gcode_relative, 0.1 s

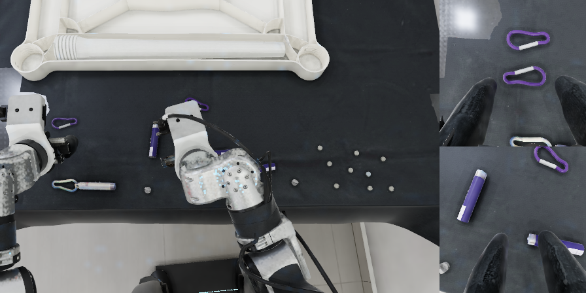R 326 6 52, 47 10 -87, 21 -98 1, 25. L 368 239 40, 48 -2 -88, -3 -100 0, 54. Camera 149 -8 719, 26 -5 -96, -11 -99 3

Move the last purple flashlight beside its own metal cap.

T1 G91 G1 X-0.1 Y5.7 Z0.2 A0.1 B0.3 C-1.6 S26.1
T2 G91 G1 X0.0 Y0.0 Z0.0 A0.0 B0.0 C0.0 S53.1
